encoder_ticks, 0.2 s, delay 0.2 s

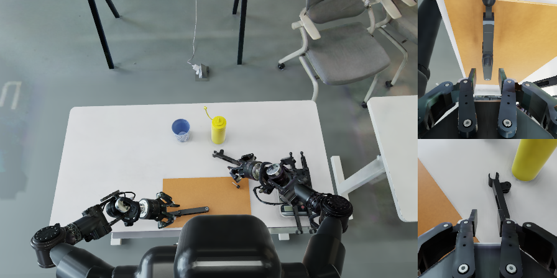R joints 50 -20 10 60 60 -17 -13, 444 -94 73, 40 53 -74, 80 -60 0, 32. L joints -32 43 -17 -91 -31 6 31, 254 135 69, 8 -66 -74, 99 13 0, 37. Camera 34 -2 1272, 41 1 -91, 0 -100 -1
2618,1820,2160,2733,2733,1851,1902,32,1688,2541,1860,1018,1699,2120,2395,37

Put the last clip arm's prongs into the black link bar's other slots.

2612,1884,2176,2601,2747,1875,1892,34,1661,2545,1901,1018,1677,2108,2375,38
